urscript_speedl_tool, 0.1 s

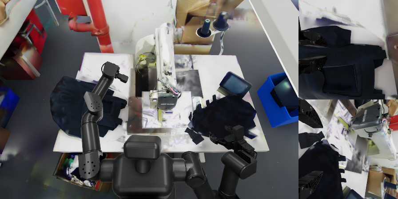R 417 1024 390, -30 58 76, 93 0 37, 105. L -333 1106 752, -37 93 -7, -13 -12 -98, 23. Camera 1260, 0 86 51, 100 0 0

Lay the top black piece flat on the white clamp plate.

speedl(in_tool([0.000, 0.000, 0.000, 0.00, 0.00, 0.00]), a=5) # right
rq_move(0) # right
speedl(in_tool([0.020, 0.023, 0.127, -0.18, -0.01, 0.05]), a=5) # left
rq_move(202) # left
